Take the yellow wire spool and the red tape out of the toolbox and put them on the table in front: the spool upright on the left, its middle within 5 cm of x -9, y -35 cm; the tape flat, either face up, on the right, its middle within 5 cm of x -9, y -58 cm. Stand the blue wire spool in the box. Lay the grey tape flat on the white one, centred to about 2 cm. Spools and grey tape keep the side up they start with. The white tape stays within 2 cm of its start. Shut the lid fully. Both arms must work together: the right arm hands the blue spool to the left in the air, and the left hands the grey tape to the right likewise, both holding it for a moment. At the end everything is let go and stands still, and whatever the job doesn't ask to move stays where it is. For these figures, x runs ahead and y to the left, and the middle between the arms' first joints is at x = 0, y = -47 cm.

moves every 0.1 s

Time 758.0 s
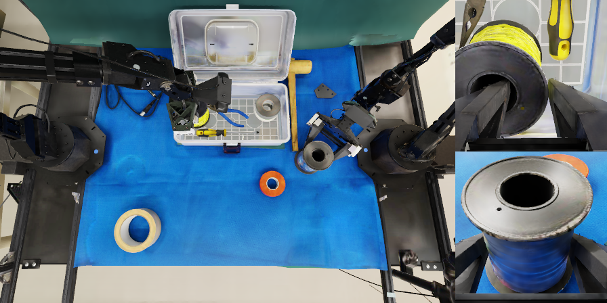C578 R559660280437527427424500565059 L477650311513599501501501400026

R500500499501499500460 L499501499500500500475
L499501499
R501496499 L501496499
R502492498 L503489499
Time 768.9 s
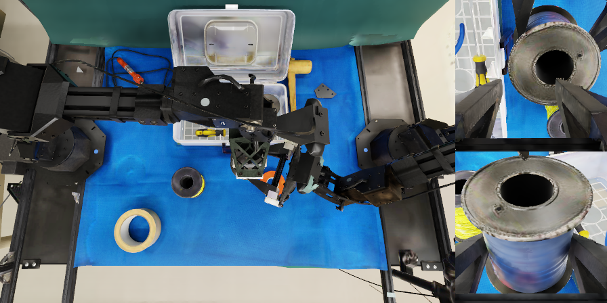C578 R510636275410529533535499594059 L511619281509600501501501400037

L503486503500500496500
L503485503500500495500
L503488503500500496500
L502489502499500497500
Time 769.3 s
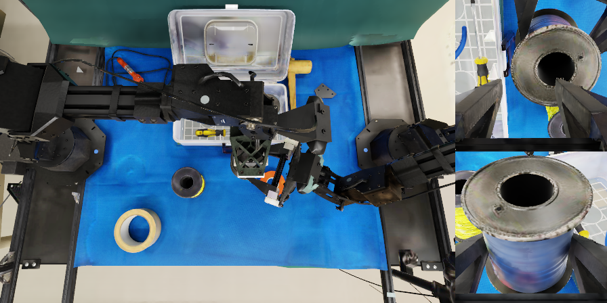C578 R510636275410529533535499594059 L512618282510599501501501400037

L500491500
L499493500
L499496499
hold
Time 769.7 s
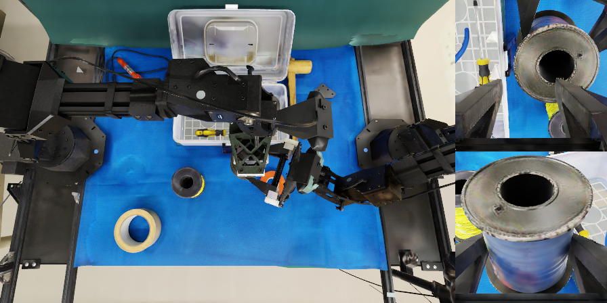C578 R510636275410529533535499594059 L512616282512599500501500400037

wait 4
L499506500501500500500
L499512501502500500500
L499519501
L498523500
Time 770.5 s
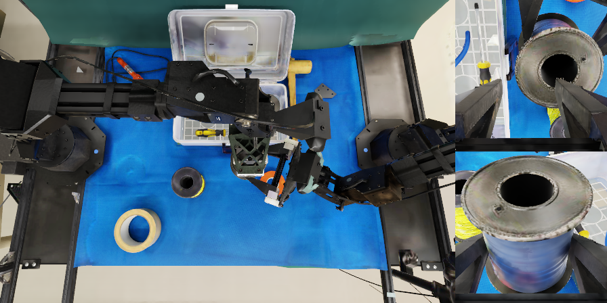C578 R510636275410529533535499594059 L512618283513599501501501400037

L498522500502500502500
L498516499
L498514499
L498515499
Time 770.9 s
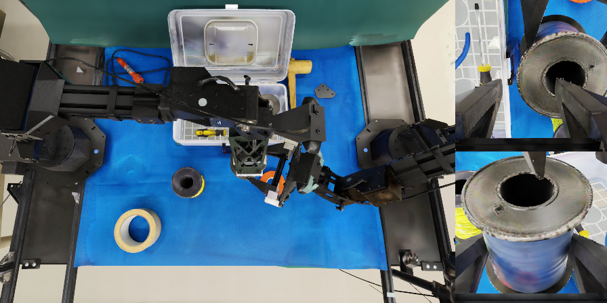C578 R510636274410529533535499594059 L512622283513599502502502400037

L498516498
L498515498
L498515498
L498516498
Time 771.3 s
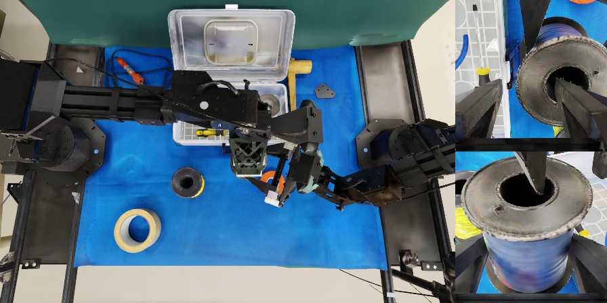C578 R510636274410529533535499594059 L512625283513599502501502400037

L498513498
L498510498
L497509498500500502462
L497509498500500502462
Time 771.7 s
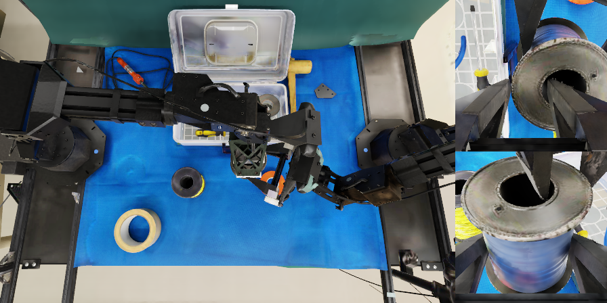C578 R510636275410529534535499594059 L512626283513599502501502400025

L498507500500500502476
L498506500501500502476
L498505500500500502476
L498506500
L499504500
L499504500
L499504500
L499504500
L499504500
L499504500
L499504500
L499504500
L499504500
L499504500
L499504500
L499504500
L499504500
R500500499500500500514 L499504500
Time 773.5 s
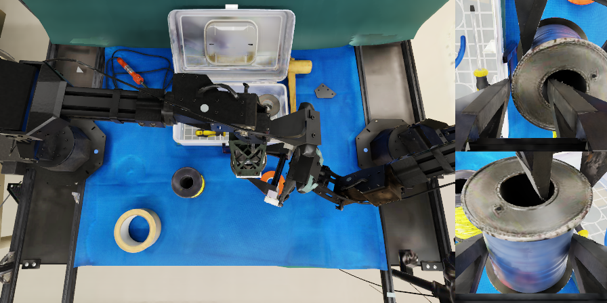C578 R511636275410529534535499594059 L512626283513599502502502400025

R500500499500500500505 L499504500
L499504500
R500505502 L502495500
R500506503 L503492500500500497490
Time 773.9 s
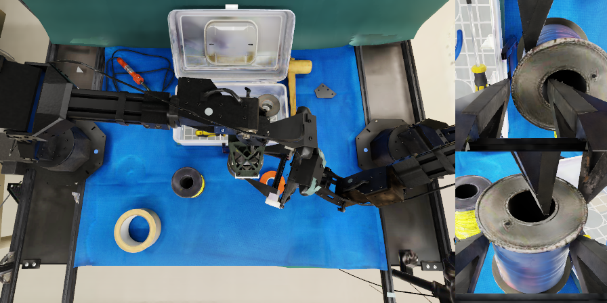C578 R510635274409527533534499594062 L511629283509600502502502400025

R500506503 L503492500
R511501499 L503493500
R522497493 L502494499
R534490492499500499500 L502494500
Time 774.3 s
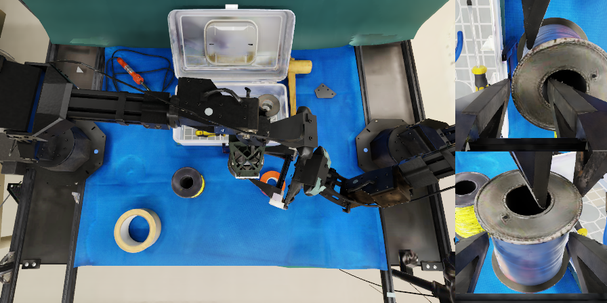C578 R514634273410528534535500594062 L511629283510599503502502400025

R540489492 L502494499
R534491498499500499500 L501494499
R520497500 L497494505500503498490
R510503502 L493495510500506499490
